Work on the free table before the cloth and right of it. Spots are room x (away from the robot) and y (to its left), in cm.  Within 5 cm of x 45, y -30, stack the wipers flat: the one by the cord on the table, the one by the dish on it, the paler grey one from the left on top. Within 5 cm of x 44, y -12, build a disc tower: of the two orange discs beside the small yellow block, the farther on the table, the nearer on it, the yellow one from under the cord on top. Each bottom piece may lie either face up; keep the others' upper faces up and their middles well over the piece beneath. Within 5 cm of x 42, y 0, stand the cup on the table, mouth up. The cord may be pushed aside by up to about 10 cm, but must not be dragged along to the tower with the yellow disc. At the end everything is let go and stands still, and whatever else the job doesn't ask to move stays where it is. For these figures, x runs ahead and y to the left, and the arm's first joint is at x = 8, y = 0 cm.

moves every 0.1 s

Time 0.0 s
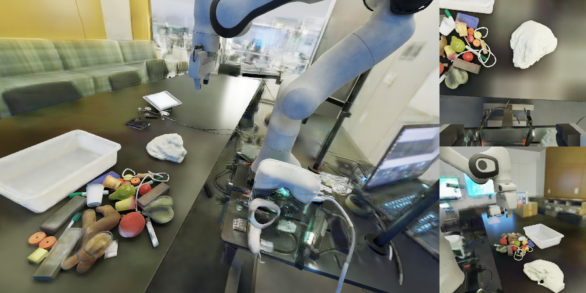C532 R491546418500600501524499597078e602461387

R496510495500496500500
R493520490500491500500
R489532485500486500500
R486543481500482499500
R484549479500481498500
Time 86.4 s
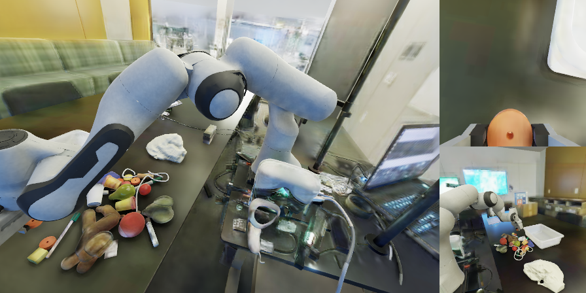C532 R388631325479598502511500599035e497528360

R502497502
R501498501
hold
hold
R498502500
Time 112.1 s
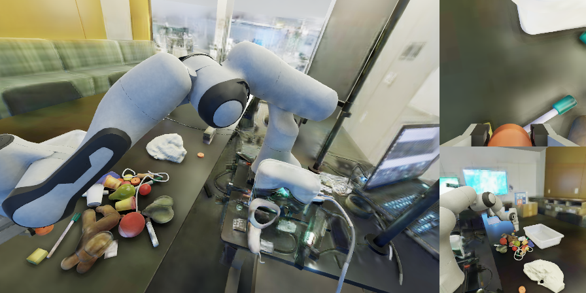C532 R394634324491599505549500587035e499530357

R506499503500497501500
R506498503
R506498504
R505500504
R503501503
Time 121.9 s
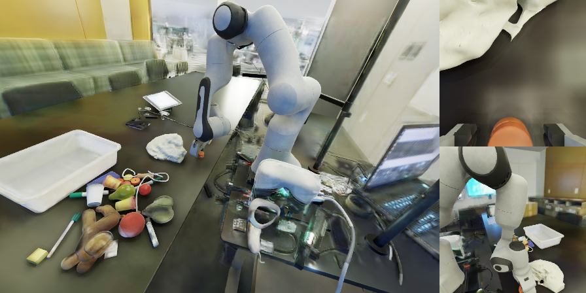C532 R492645450490599502533502595057e517494443

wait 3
R501487500
R501476500
R499462498500499500500
R496449496
R491443491500496499500
R487440488500494499500
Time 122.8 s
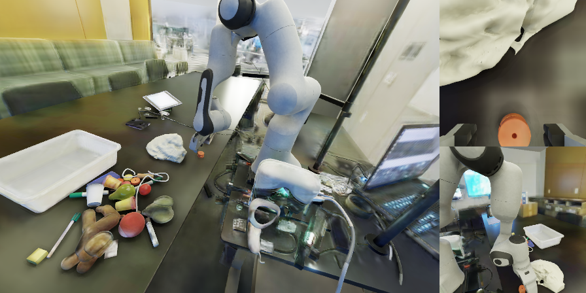C532 R490635450489599502530502595057e521485438

R484442485500492498500
R482444483500492498500
R481448482500492498500
R481451483501492499500
R478456482501491499495
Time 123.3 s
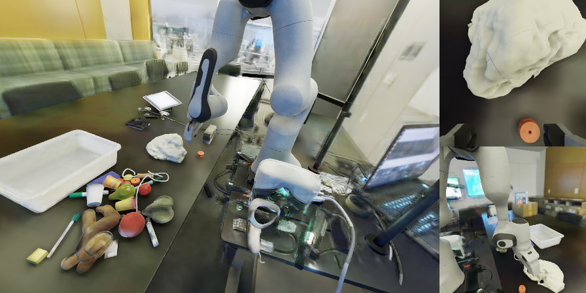C532 R481619444489599501519501598056e528471423

R476460480501491499495
R472466478500491499494
R468471477500491499494
R463478477500491499494
R460484477500492499500
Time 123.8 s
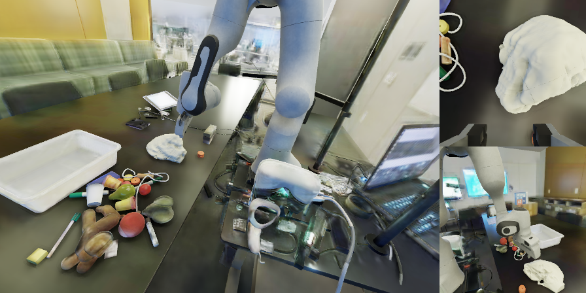C532 R470609434489599500507501600042e531466413

R459490477500492499500
R458494477500492499495
R457499478500492498495
R457504478500492498500
R456511479500491498500
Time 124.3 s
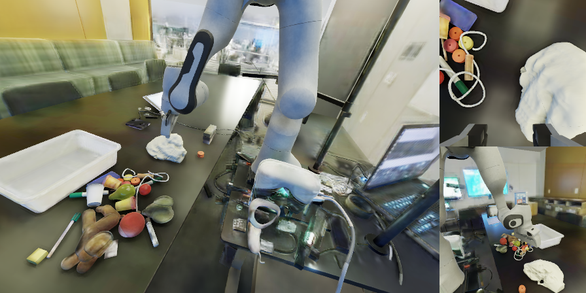C532 R456606424489599499496501600038e528467409

R455516479500491498500
R455520480500491498500
R455523480500492498500
R455526480501492498500
R456528480501492498500
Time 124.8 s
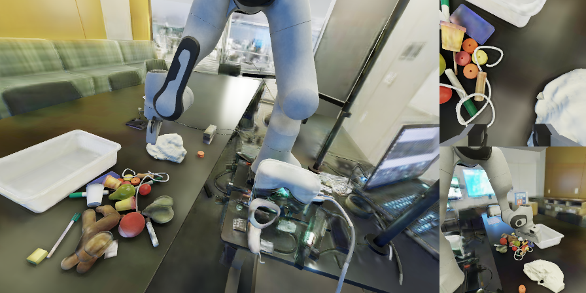C532 R443612415490599498484500599038e518474407

R457530480501491498500
R458530482500492498500
R468523489500494499500
R471521491500495499500
R474519492501494499500
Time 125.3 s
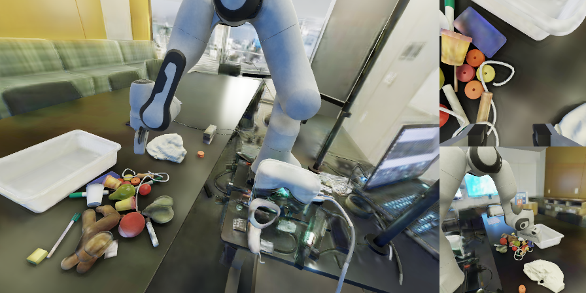C532 R432621409491600497477501597038e508483406

R474517491501494499500
R477514491501495499500
R479512493500495499500
R482510495500496499500
R484509497501496499500
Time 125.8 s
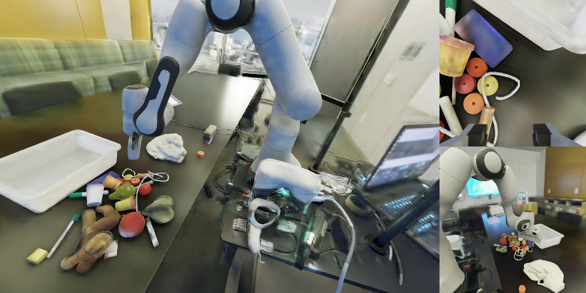C532 R427625405491600497473500596038e504488405

R485508497501496499500
R486507496500496499500
R486507496500496499500
R486507496500496499500
R488506497500496499500
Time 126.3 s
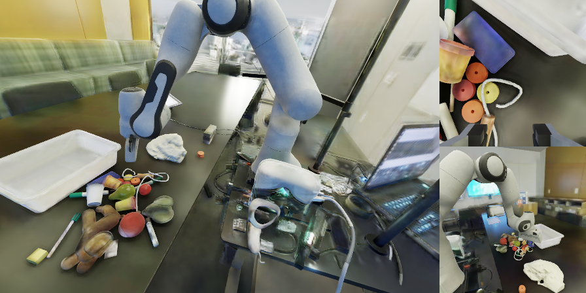C532 R424627404491600497471500596038e502490404

R490504498500497499500
R492503499500497499500
R493501500500497499500
R493500500500497499500
R493500500500497499500
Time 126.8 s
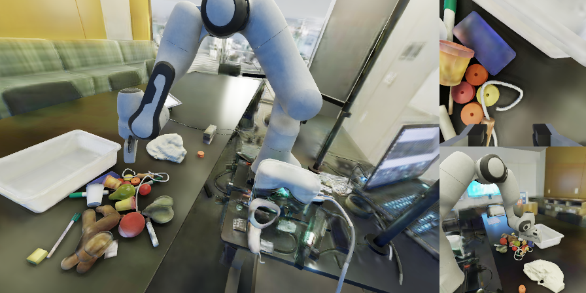C532 R423628404491600497470500595038e502491404

R494500500
R496501500
R498502500
hold
hold
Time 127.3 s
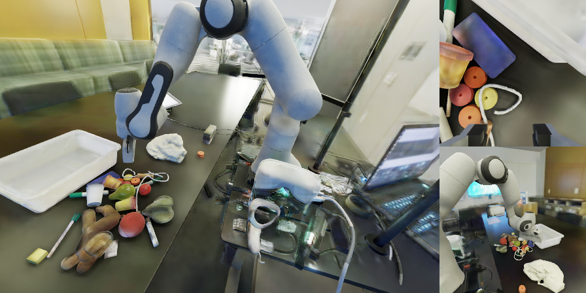C532 R422628404492600497468500595038e501493404

hold
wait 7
R496508502500501500500
R491518505500502500500
R487529507500503500500
R484537509500504500500
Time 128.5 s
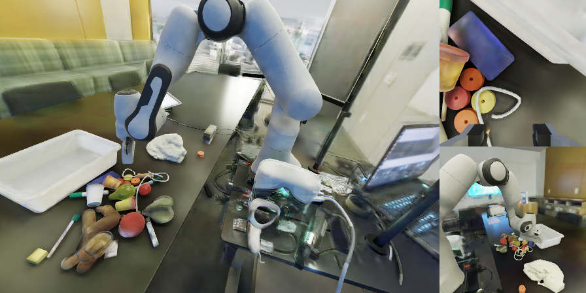C532 R420631404492600497469501595038e500495405

R486534508500504500500
R488532507500503500500
R491527505
R493519504
R494517503
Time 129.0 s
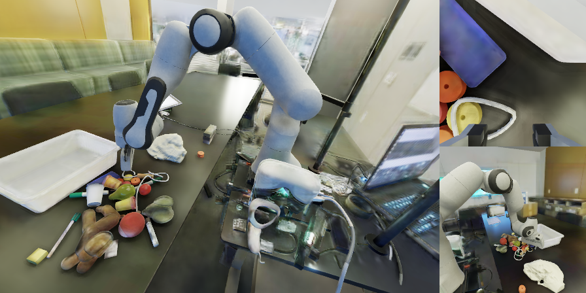C532 R418641405493600496470501595038e495504405

R495515503
R496515503
R497514503
R498514503
R498514503
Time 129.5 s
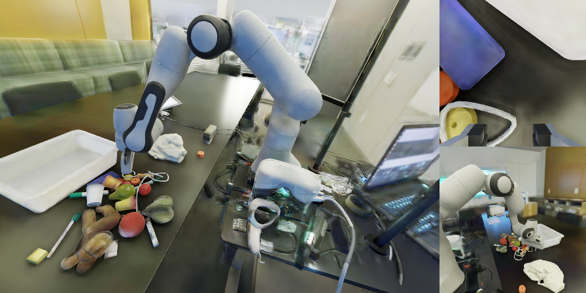C532 R418645405494600496470502595038e494507405

R498511503
R498509503
R499508503
R498506503
R498505503
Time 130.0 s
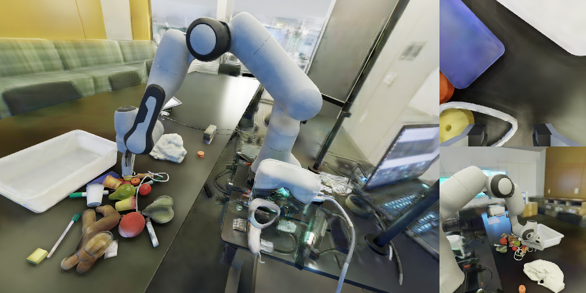C532 R418647405494600496470502595038e493508406

R498504503
R497504503
R497504503
R498504503
R499503502
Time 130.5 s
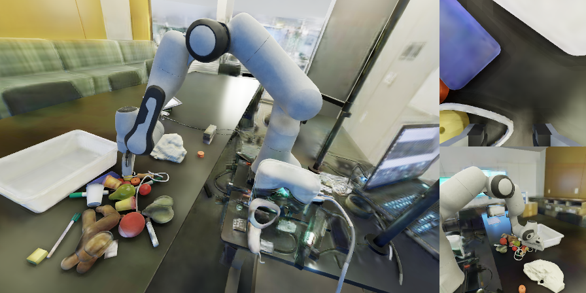C532 R418647406492600497471501596038e493509406

R499502500
hold
hold
hold
hold
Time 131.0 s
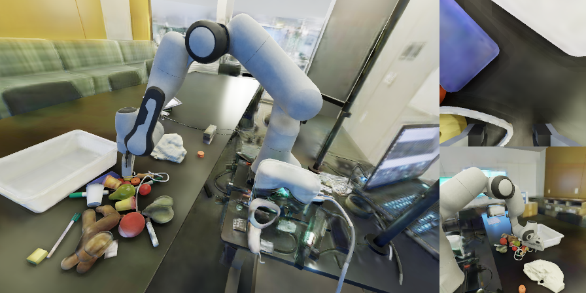C532 R418648406492600497471501596038e493510405

hold
hold
hold
R501499506
R501498511
R503498517
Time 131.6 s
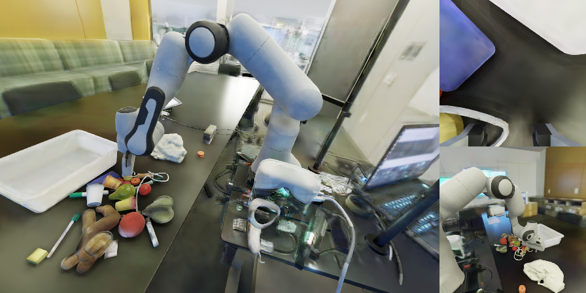C532 R418648407492600498472500596038e493510406

R504498522
R505498527500498500500
R507498531499497500500
R508498533499495500500
R509498533499495500500
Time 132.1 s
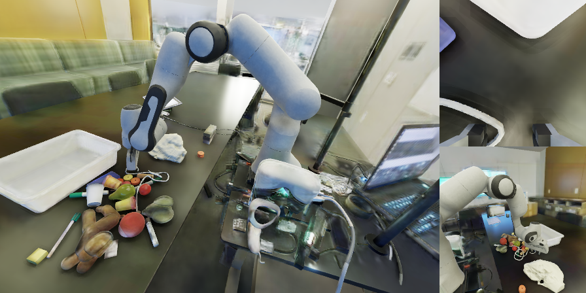C532 R419648418492600499473499596038e494510410

R510498530499494500500
R510498527499494500500
R508487516498494500500
R507476506498495500500
R505467491497498499500
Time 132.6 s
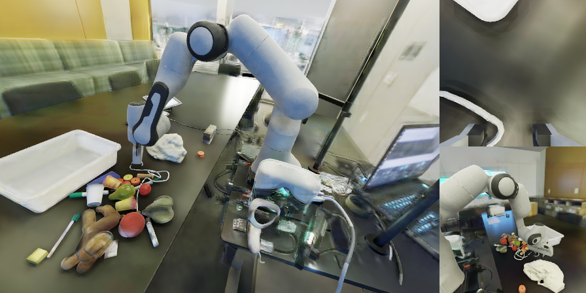C532 R420647426491600498472499596038e495509415

R506460480496500498500
R508465467493505496495
R509474458490511495495
R510483453489514494494
R509489452489515494494
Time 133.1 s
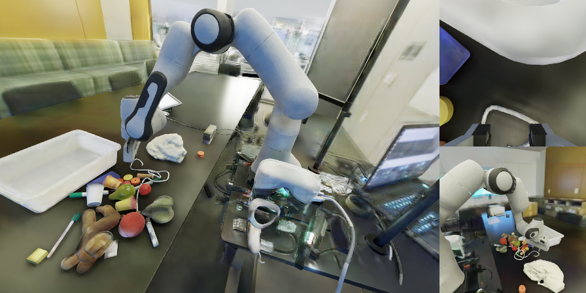C532 R418639414493599491483508598028e497503413

R508491452489516494494
R507491452489516494494
R506491453489516494494
R506492454489515494494
R506493467492511495495
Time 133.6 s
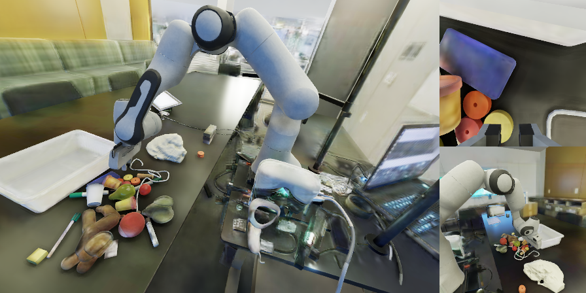C532 R418638397495598479504521598011e496503410

R505498472493509496495
R505503477493508496495
R505505482494506497500
R505511488496504497500
R503513494497502498500
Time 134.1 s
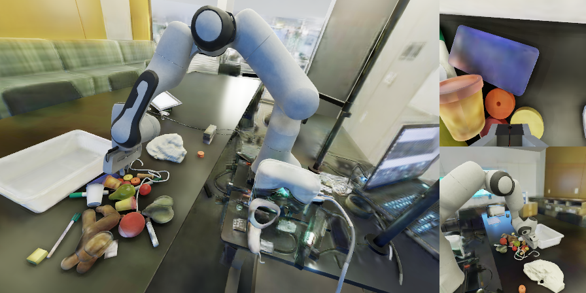C532 R419640390496597474514526596001e496504409

R501513497
R501511500
R502509502498500501507
R502506503
R503505504
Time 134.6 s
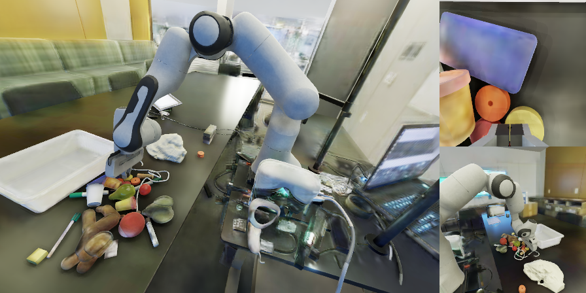C532 R421644390497596474515526595001e495507410

R504504505
R505504505
R504502503
R504501502
R504501501498498501500
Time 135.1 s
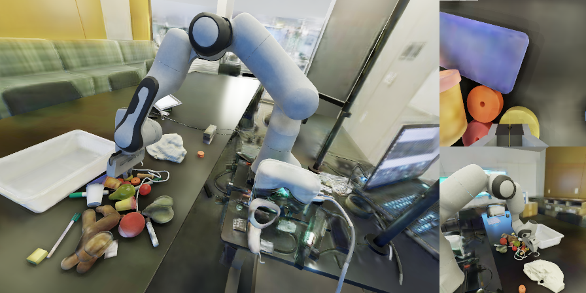C532 R421645392496596474516526595001e494508410

R504501500498498501500
R504501500
R504501500
R503501500
R503501499
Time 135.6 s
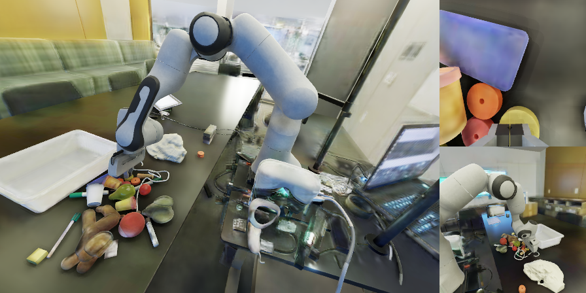C532 R421645392496596472515528595001e495508412

R502501499
R501501499
R501501499
R501501499
R501501499
R501501499
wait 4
R500502502
R500503505
R499503508
R498503512
R497503516
R496503520
R495502522
R494502523
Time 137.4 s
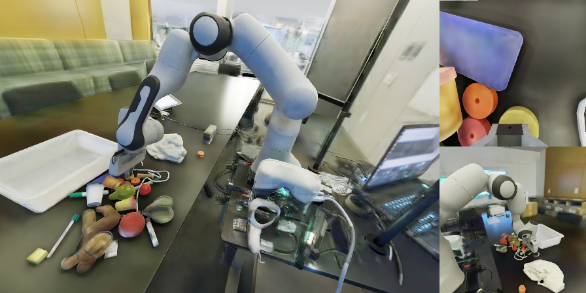C532 R422645394496596472515528595000e495508413

R494499520
R494496517
R494487513502497500500
R494477511503496501500
R494474511507490503500
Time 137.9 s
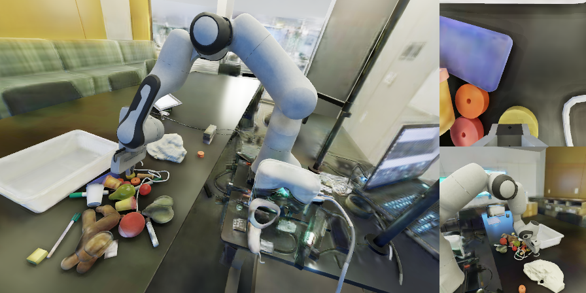C532 R421645396496596472513528595000e495507414

R494471511510484506500
R495470509513480508500
R496470507515478509500
R497470506516478510500
R497470506516477510500
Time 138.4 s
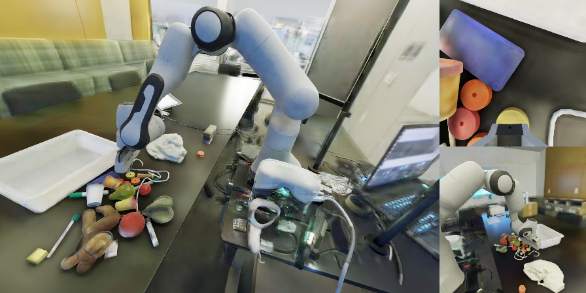C532 R420641397492598484488515598000e496503410

R497471507515479509500
R497472507513482508500
R497475507509488506540
R497478507506493504540
R497480507504496503534
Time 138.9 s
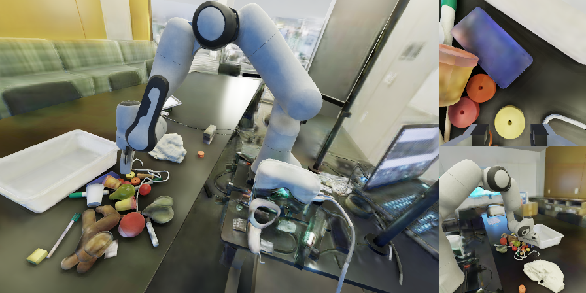C532 R421638398488599492471504596039e497500404

R496481507503497503513
R496482506503498502500
R496482505503498502500
R497484504
R499488502
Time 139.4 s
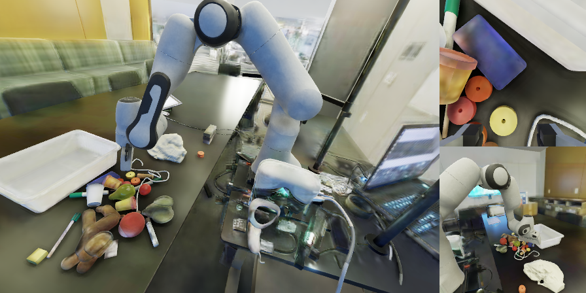C532 R419634399486599494468501595045e498498404

R501494501
hold
R501503499
R500504499
R499503499
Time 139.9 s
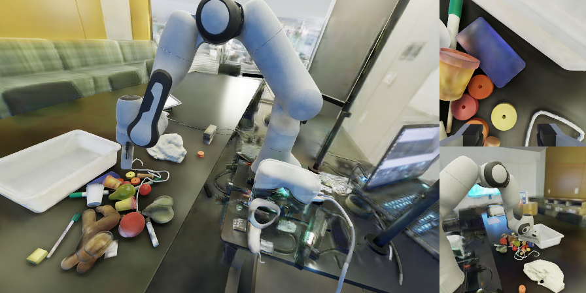C532 R420633399486599495468500595045e499496404

R498503500
R498503500
R498503500
R498502500
R497502500
R497502500
R497502500
R497502500
R498502500500505500500
R500502499499510500500
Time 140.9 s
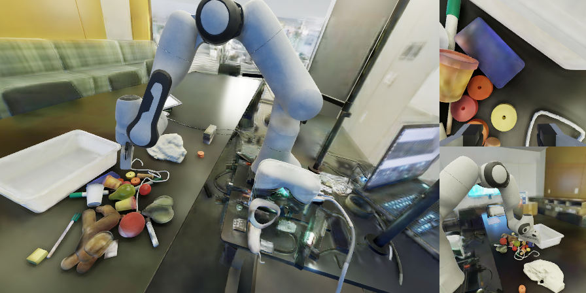C532 R420633399487599495471501596045e499496403

R503502498499517500500
R504501496499522500500
R505501495499525500500
R506501494498527500500
R507501495498528500500
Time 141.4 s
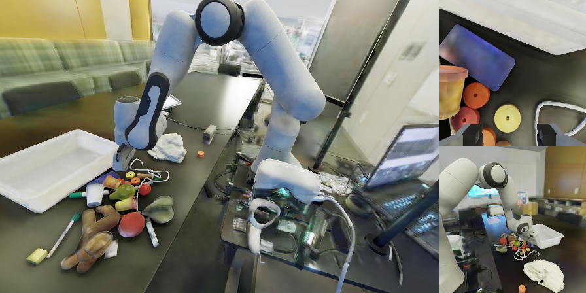C532 R420634398487599498498501600045e498497398

R508501497498528500500
R508510498499523500500
R508519499499517500500
R507518499499510500500
R504521500499506501500
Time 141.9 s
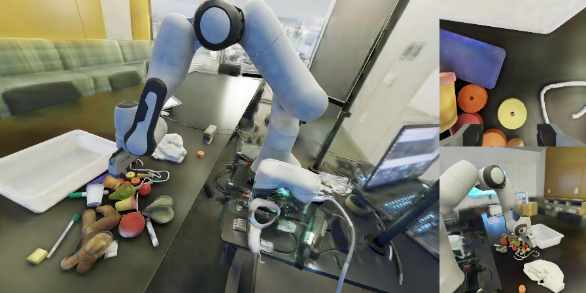C532 R423638397489599501520501598045e497499393

R499520502499504502500
R497517502499503503500
R497516501499503503500
R497514501499502503500
R498512501499502502500
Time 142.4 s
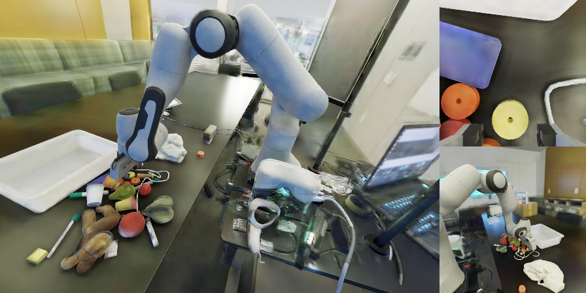C532 R423643397489599501521501598045e495503393

R498511501499502502500
R499510500499502502500
R500510500499502502500
R500509500499502503500
R500506500499502503500
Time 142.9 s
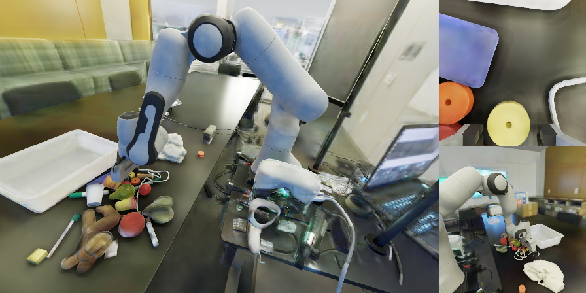C532 R424647397489599501521501598045e494506393

R499504500499502503500
R499502500498502502500
R498501499498502502500
R498500499498502502500
R499500499498502502500
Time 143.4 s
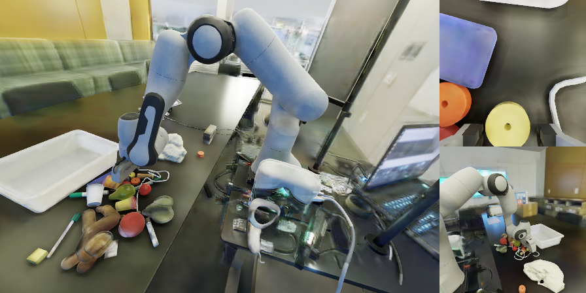C532 R423647397489599501522501598045e494507393

hold
hold
hold
hold
R501500502
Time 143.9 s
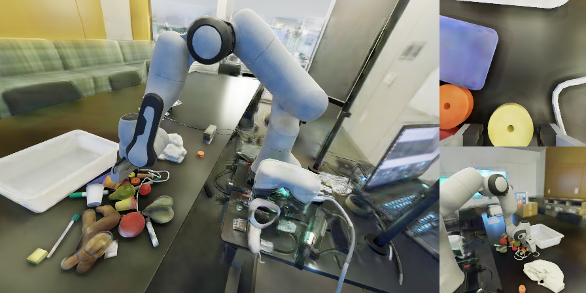C532 R423648397487599500523503597045e493507393

hold
hold
hold
hold
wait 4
R501499500501500500495
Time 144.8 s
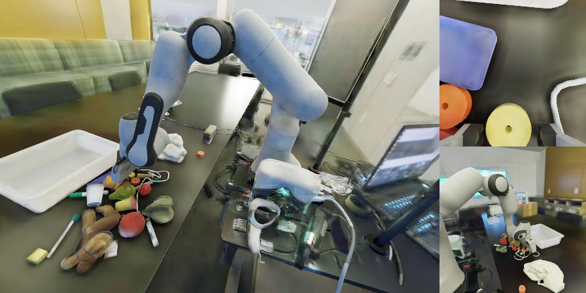C532 R423648397487599500522503597045e493507394

R501499500501500500495
R501499500501500500494
R501499500501500500494
R501499500501500500494
R500499500501500500494
